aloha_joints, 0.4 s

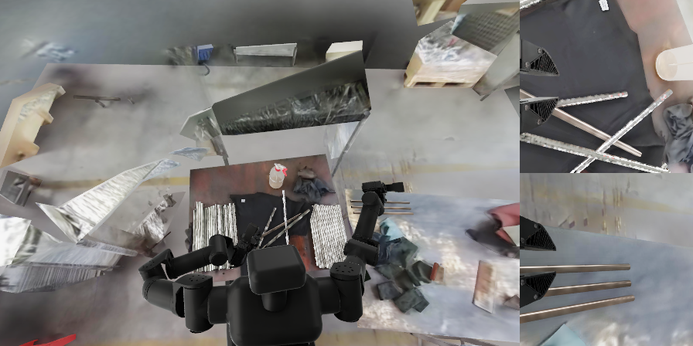R joints -28 -29 -19 -56 -68 15 -69, 437 -699 81, 3 -62 -79, -99 9 -11, 26. L joints -24 54 -68 -138 77 38 55, 286 44 97, 51 -35 -79, -55 -83 1, 27. Camera 61 35 1336, 42 -2 -91, -6 -100 0
[-0.418, 0.939, -1.184, -2.401, 1.349, 0.670, 0.967, 0.25, -0.488, -0.510, -0.330, -0.975, -1.192, 0.266, -1.207, 0.24]

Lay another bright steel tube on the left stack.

[-0.519, 0.730, -1.313, -2.287, 1.101, 0.755, 0.725, 0.25, -0.488, -0.510, -0.330, -0.975, -1.192, 0.266, -1.207, 0.25]
